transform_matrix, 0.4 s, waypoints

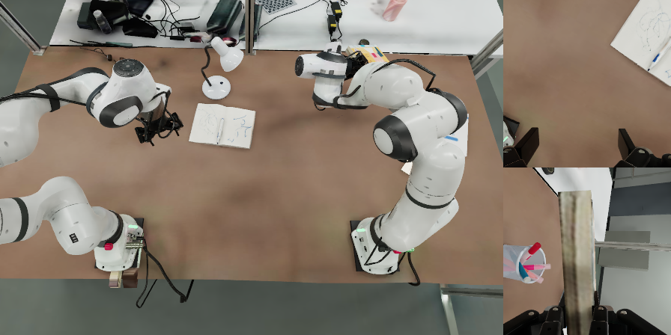R 653 -480 277, 35 -87 -36, 17 -32 93, 28. L 288 295 300, -3 -2 -100, 45 -89 0, 89. Camera -180 -2 1216, 37 -1 -93, 1 -100 2
right matrix: 0.921 0.172 0.349 0.653 0.388 -0.318 -0.865 -0.480 -0.038 0.932 -0.359 0.277; gripper: 0.028
left matrix: 0.893 0.449 -0.034 0.288 0.449 -0.893 -0.016 0.295 -0.038 -0.001 -0.999 0.300; gripper: 0.089

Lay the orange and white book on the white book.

right matrix: 0.993 0.078 0.088 0.628 0.113 -0.421 -0.900 -0.694 -0.033 0.903 -0.427 0.296; gripper: 0.000
left matrix: 0.893 0.448 -0.034 0.288 0.448 -0.894 -0.017 0.295 -0.038 0.000 -0.999 0.300
